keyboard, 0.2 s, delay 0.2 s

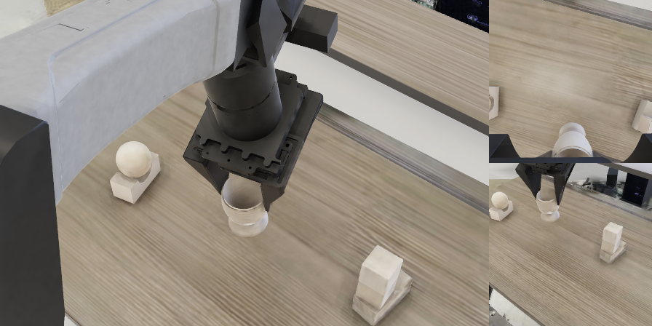R -1 471 391, 14 94 32, 91 0 -42, 44. Camera 593, 0 74 67, 100 0 0

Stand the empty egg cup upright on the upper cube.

> d25 r11 s11 e5 x11
